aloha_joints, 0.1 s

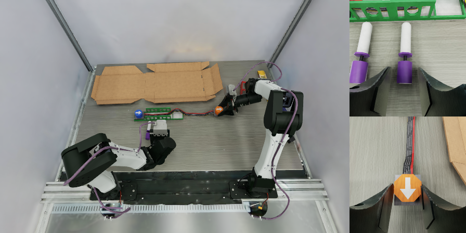R joints -6 123 87 -64 -64 -101, 383 -203 58, 1 90 -43, 100 -1 -2, 38. L joints -61 91 25 25 -52 -34, 257 101 27, 91 -1 -42, -2 -100 0, 41. Camera -112 24 853, 50 1 -87, -1 -100 -2
[-1.059, 1.582, 0.432, 0.430, -0.899, -0.592, 0.44, -0.103, 2.152, 1.512, -1.122, -1.118, -1.769, 0.41]

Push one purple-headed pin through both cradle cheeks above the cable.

[-1.053, 1.610, 0.408, 0.498, -0.867, -0.553, 0.43, -0.103, 2.152, 1.512, -1.122, -1.118, -1.769, 0.00]
